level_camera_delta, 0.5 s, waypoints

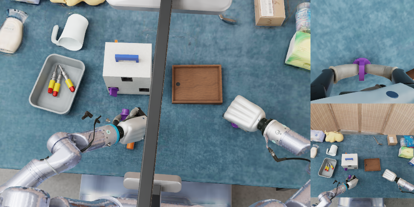R 259 1195 314, 0 100 0, -84 0 54, 7, tips 4 104 104, -9 115 134, -17 88 82, -34 80 76, -54 84 76. L -96 1172 325, -37 72 59, 89 46 -1, 25, tips -10 100 120, 7 122 146, 12 80 78, 30 77 73, 48 81 67. Camera 1221, 0 95 30, 100 0 0

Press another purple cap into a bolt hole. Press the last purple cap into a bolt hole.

R500500500500500500493t500500500i500500500 L539495530487488540475t500500500i500500500
